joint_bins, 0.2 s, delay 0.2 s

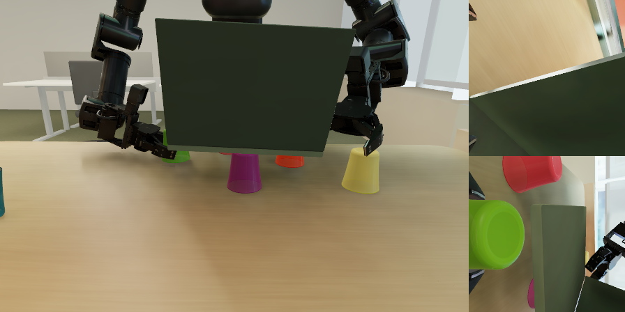R joints 23 -28 17 -59 -4 -51 58, 158 -154 31, 16 93 -33, 99 -16 0, 72. L joints 25 41 -15 -110 20 19 -16, 360 193 93, 61 -53 -60, -65 -76 0, 107. Camera 916 3 261, -95 -1 -31, -1 100 1

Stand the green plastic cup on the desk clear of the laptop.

148 130 112 115 116 136 104 114 128 128 128 128 128 128 128 255
